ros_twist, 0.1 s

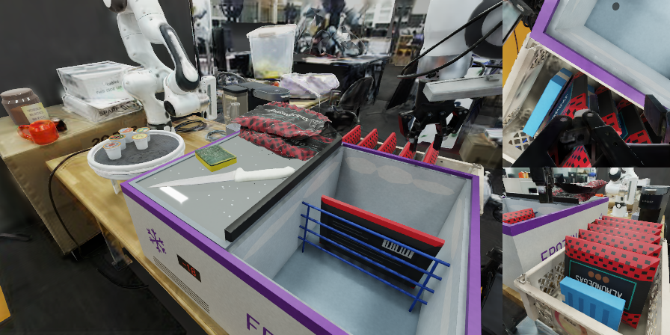R 421 -55 288, -10 -10 -99, 72 68 -14, 49. Camera 258 629 553, 68 -53 -50, -62 -78 -1

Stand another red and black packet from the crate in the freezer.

twist: {linear: {x: 0.008, y: -0.077, z: -0.003}, angular: {x: 0.01, y: 0.03, z: -0.30}}
gripper: {position: 0.049}
